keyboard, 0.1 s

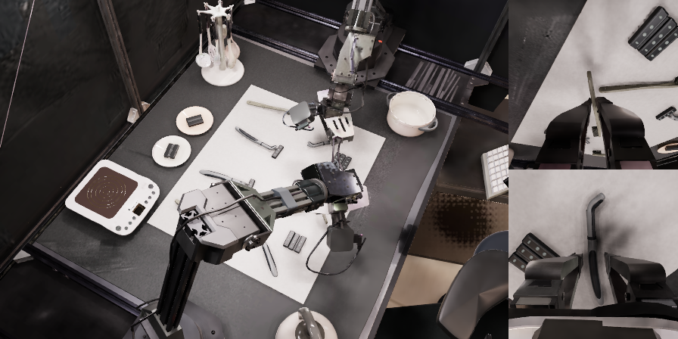R 199 969 751, -1 100 -1, -25 0 97, 21. L 154 940 540, -9 93 35, -99 -6 -12, 3. Camera 989, 0 83 56, 100 0 0

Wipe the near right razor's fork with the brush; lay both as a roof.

R> a1 r1 L> a1 w2 x3
